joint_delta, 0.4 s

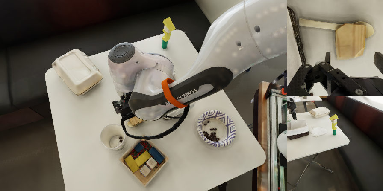R joints -3 36 5 -103 -2 137 54, 646 30 53, -4 2 -100, 78 63 -1, 75. Camera 518 292 755, 14 -43 -89, -96 -28 -1

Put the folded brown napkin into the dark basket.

R514518488526519498499507
